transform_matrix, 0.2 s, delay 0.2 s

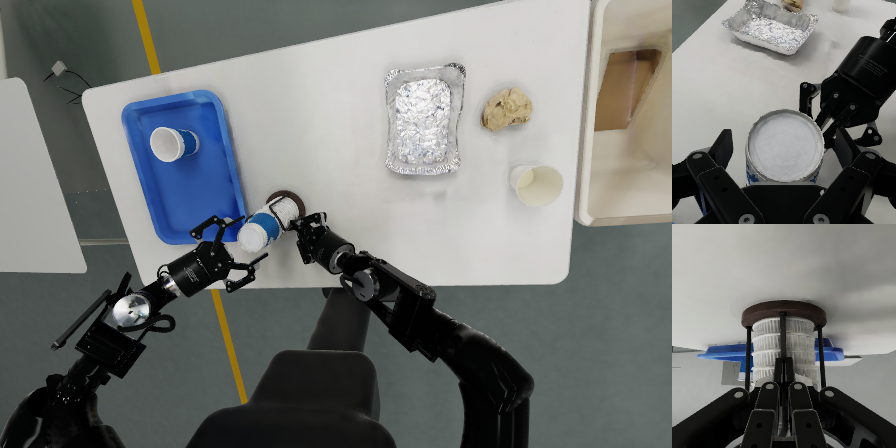R 279 102 70, 25 78 -58, -95 30 0, 6. L 294 143 190, 35 -71 -61, -89 -45 2, 85. Camera 502 -159 753, -30 22 -93, -6 -97 -22
right matrix: -0.174 -0.953 0.249 0.279 -0.549 0.304 0.779 0.102 -0.818 -0.001 -0.576 0.070; gripper: 0.006
left matrix: 0.288 -0.892 0.348 0.294 -0.541 -0.452 -0.709 0.143 0.790 0.016 -0.613 0.190; gripper: 0.085

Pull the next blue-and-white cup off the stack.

right matrix: -0.174 -0.953 0.249 0.278 -0.548 0.304 0.779 0.103 -0.818 -0.001 -0.575 0.070; gripper: 0.000
left matrix: 0.283 -0.894 0.347 0.294 -0.549 -0.448 -0.706 0.143 0.786 0.009 -0.618 0.187; gripper: 0.086
